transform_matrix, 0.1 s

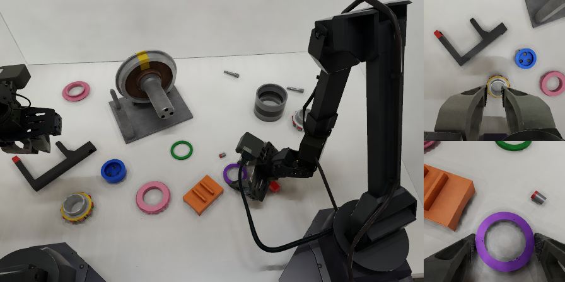R 240 -118 15, 37 61 -70, 85 -52 -1, 61. L 260 294 205, 16 1 -99, -2 -100 -1, 19. Camera -119 -3 715, 56 -8 -83, -15 -99 -1
right matrix: 0.368 0.854 0.369 0.240 0.596 -0.521 0.611 -0.118 0.714 -0.005 -0.700 0.015; gripper: 0.061
left matrix: 0.986 -0.017 0.164 0.260 -0.018 -1.000 0.007 0.294 0.164 -0.010 -0.986 0.205; gripper: 0.019

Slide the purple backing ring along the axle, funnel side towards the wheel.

right matrix: 0.369 0.853 0.369 0.241 0.595 -0.522 0.612 -0.117 0.714 -0.006 -0.700 0.015; gripper: 0.021
left matrix: 0.986 -0.017 0.165 0.260 -0.019 -1.000 0.006 0.294 0.165 -0.009 -0.986 0.205; gripper: 0.018
